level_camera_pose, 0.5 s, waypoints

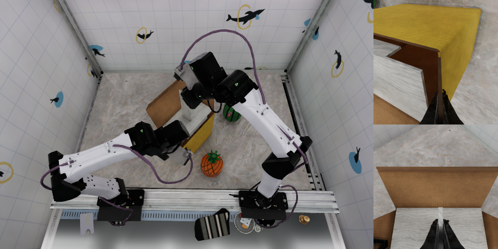R -27 572 454, -55 70 46, 64 1 76, 4. L -81 721 338, 15 87 46, -56 46 -69, 2. Camera 946, -3 87 50, 100 3 0
R493643364445570546564501576004 L480680334515587546444546431002

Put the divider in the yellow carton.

R492645364443567548565500576000 L480680334516587546444546431000
